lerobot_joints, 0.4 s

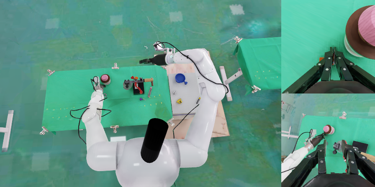R joints 121 -66 -73 43 -70 -75 100, 590 -6 457, 33 64 -70, 25 -77 -59, 36. L joints -70 68 65 -23 141 21 -124, 598 406 19, 56 19 -80, 23 -97 -6, 4. Camera 55 30 1415, 30 -1 -95, -3 -100 0
{"right_j1.pos": 121.2, "right_j2.pos": -65.6, "right_j3.pos": -72.9, "right_j4.pos": 42.8, "right_j5.pos": -70.1, "right_j6.pos": -74.6, "right_j7.pos": 99.6, "right_grip.pos": 37, "left_j1.pos": -69.8, "left_j2.pos": 68.4, "left_j3.pos": 64.5, "left_j4.pos": -23.2, "left_j5.pos": 141.1, "left_j6.pos": 21.1, "left_j7.pos": -123.7, "left_grip.pos": 4}

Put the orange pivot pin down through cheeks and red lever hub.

{"right_j1.pos": 121.2, "right_j2.pos": -65.6, "right_j3.pos": -72.9, "right_j4.pos": 42.8, "right_j5.pos": -70.1, "right_j6.pos": -74.6, "right_j7.pos": 99.6, "right_grip.pos": 38, "left_j1.pos": -69.4, "left_j2.pos": 65.6, "left_j3.pos": 65.5, "left_j4.pos": -28.8, "left_j5.pos": 142.1, "left_j6.pos": 23.2, "left_j7.pos": -123.7, "left_grip.pos": 0}
